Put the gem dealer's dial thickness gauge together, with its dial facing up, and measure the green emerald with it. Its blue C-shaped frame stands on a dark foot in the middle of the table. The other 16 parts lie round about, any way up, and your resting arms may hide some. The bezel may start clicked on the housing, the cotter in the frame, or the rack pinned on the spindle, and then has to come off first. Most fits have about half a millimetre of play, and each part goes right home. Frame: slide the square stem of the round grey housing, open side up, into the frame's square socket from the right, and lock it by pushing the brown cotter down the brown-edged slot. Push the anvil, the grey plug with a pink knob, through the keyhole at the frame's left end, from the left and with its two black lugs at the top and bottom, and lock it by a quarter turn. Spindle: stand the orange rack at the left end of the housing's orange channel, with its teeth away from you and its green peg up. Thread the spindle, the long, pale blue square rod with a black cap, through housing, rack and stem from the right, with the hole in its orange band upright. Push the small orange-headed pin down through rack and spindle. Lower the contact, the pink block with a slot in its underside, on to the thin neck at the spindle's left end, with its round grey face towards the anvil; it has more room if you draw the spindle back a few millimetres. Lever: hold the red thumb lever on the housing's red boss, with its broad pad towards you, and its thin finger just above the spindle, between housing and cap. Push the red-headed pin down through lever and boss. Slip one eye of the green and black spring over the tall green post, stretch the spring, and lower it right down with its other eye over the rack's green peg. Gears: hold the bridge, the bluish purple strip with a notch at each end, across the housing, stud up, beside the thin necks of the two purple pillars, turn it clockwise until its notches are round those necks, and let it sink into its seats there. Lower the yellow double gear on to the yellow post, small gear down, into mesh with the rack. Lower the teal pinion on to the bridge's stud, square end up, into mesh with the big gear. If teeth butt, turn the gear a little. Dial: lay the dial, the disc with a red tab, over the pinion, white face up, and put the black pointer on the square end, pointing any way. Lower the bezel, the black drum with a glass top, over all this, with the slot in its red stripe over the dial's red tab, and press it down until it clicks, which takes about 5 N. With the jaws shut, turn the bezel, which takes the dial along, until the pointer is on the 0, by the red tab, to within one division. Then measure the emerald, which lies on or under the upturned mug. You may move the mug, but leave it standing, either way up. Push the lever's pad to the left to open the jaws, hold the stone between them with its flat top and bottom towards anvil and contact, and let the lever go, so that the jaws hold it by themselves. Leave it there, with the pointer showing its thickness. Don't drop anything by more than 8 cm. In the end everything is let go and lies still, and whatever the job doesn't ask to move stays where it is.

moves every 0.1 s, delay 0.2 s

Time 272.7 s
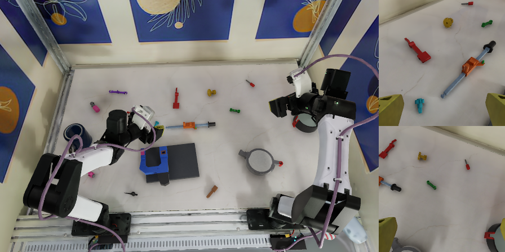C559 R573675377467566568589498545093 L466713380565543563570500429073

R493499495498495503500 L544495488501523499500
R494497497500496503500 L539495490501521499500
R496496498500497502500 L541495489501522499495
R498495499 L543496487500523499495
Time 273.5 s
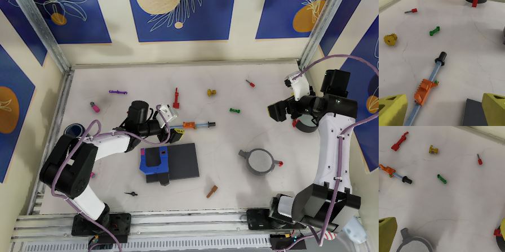C559 R570676374462568563586502551093 L489713375584543534538498408067

L539501484499522499493
L541502484499523499493
L536502486499521499500
L538504483499522499500
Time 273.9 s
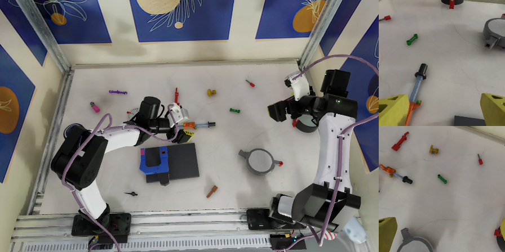C559 R570676374462568562586502551093 L498714373588543520523498403064

L539506481498524499500
L535505483498521499500
L536508481497522499493
L536510479497524499493
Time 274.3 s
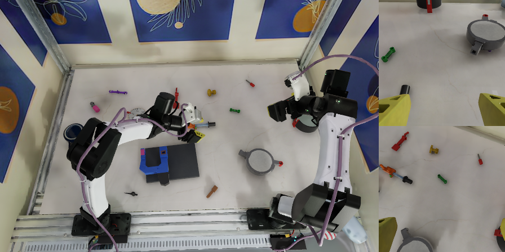C559 R570676374462568562586502551093 L512715371590543501502498400061

L533509482497521499500
L533512479496522499500
L531514477496522500500
L531513480496522500500
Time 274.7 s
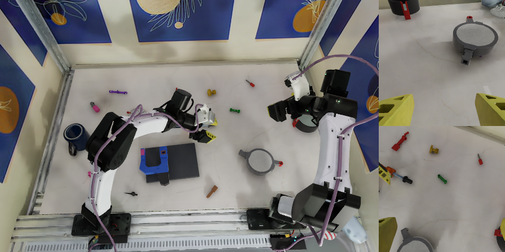C559 R570676374462568562586502551093 L523718369589542484484498401055

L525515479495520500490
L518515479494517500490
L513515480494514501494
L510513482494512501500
